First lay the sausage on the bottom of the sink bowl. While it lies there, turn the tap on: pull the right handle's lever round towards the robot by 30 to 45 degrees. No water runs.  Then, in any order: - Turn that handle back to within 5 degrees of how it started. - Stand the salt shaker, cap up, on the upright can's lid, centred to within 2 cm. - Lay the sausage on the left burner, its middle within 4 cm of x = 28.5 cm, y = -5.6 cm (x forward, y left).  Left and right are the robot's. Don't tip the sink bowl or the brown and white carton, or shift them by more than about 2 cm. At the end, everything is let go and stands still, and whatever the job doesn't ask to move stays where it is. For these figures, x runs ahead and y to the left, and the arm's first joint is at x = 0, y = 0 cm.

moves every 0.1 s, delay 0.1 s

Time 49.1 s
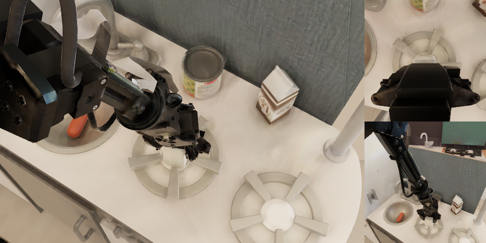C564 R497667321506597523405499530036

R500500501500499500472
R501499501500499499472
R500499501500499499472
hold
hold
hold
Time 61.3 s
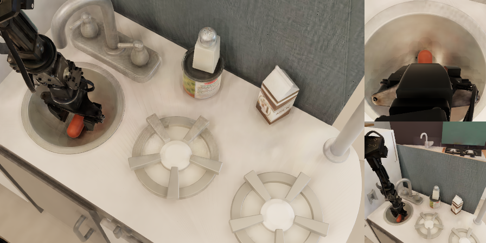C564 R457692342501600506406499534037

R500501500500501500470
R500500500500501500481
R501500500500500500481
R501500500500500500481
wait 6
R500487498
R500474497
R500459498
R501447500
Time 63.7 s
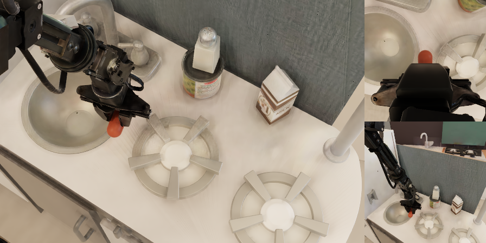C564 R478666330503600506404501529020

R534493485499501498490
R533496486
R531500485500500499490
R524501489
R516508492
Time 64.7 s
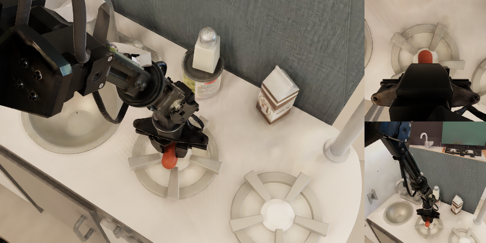C564 R497670321505600504404503527020

R501508499
R501508498
R501508499
R501507499
R501506499
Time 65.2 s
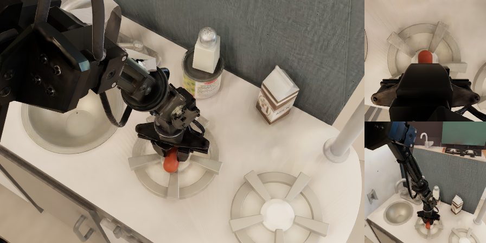C564 R497673320505600504404503526020

R501505499
R501505499
R501505499
R501505499
R501505499
R501505499
R501505499
R501505499
R501505499
R501505499
R501505499
R501505499
R501505499
R501505499500500500525
R501505499500500500525
R500504498499501501520
hold
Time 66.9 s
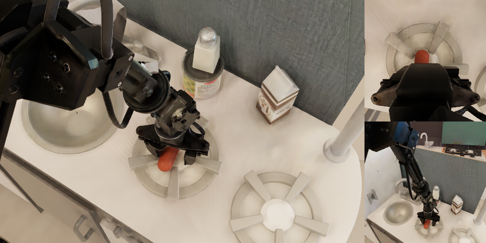C564 R497675321505600504404503526042

hold
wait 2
R499485498
R497471498
R483463492
R470462486
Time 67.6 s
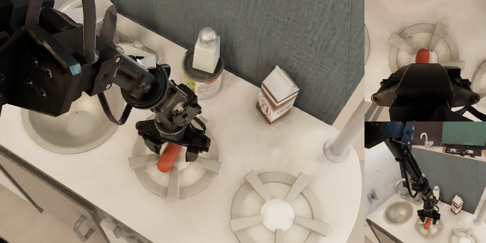C564 R496669320504600504404503527044

R467471485
R472480491501497499500
R477486492501497499500
R482489493
R486491496
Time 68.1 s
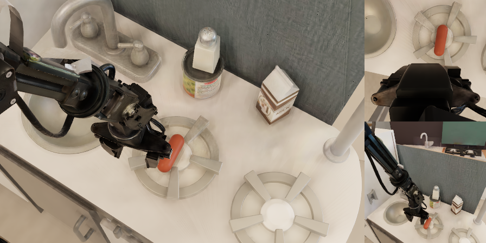C564 R484658313504600505405502530044

R488493497
R489494496
R491494496
R492495497
R492495496
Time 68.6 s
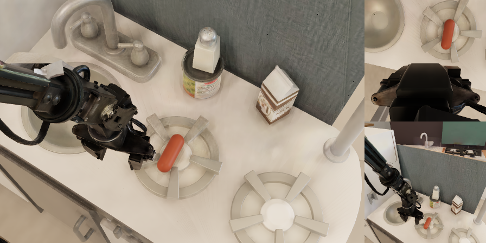C564 R479656312504600506405503530044

R491495496
R491495497
R494497498
R497498499
R498499499
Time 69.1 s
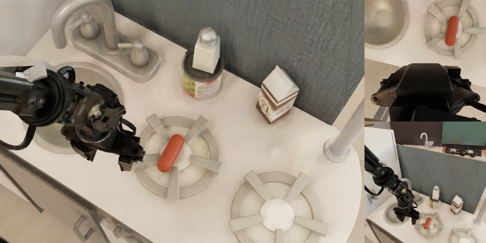C564 R477654311504600506404503530044

R498499499
R498499499
R498499499
R498499499
hold
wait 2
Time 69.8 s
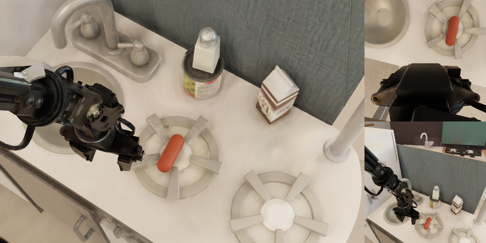C564 R476654311505600506404503529044

hold
hold
hold
hold
hold
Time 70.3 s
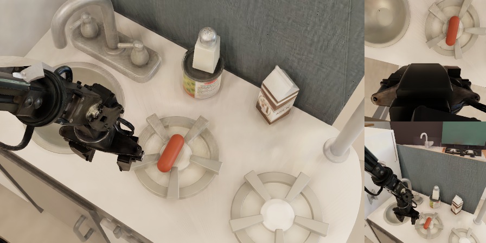C564 R476654311505600505404503528044

hold
hold
hold
hold
hold
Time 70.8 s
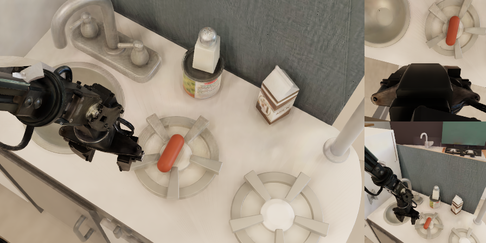C564 R476654311505600505404503528044

done
